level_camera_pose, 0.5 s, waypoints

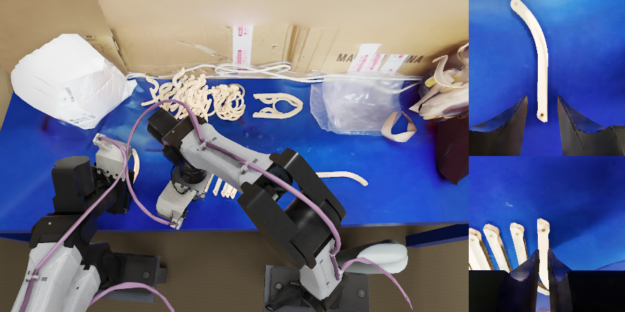R -76 798 229, -9 99 -14, -92 -3 39, 8. L -248 793 194, 21 76 62, 95 -1 -31, 32. Camera 815, 1 94 33, 100 -1 0
R481699307491599486408497539008 L438698298521576562595499469032

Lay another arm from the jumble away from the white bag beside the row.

R481700307492599485408498539000 L438699298520577561596498471032
